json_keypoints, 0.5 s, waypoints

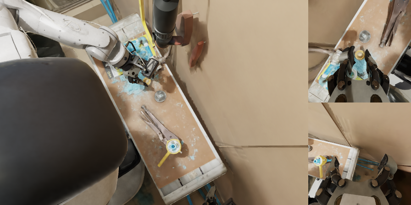R 353 -336 204, 79 24 -57, 28 -96 -2, 121. L 306 171 77, 40 -57 -72, -82 -57 0, 28. Camera 213 -76 1070, 8 15 -99, 90 -45 0
{"right": {"points": [258.4, -364.9, 271.9, 333.3, -268.7, 204.9, 372.3, -403.8, 202.2]}, "left": {"points": [258.4, 238.9, 163.7, 286.5, 157.1, 77.1, 325.7, 184.3, 77.3]}}

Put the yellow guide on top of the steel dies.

{"left": {"points": [269.1, 179.1, 141.6, 308.9, 101.9, 57.2, 334.1, 121.5, 57.2]}}
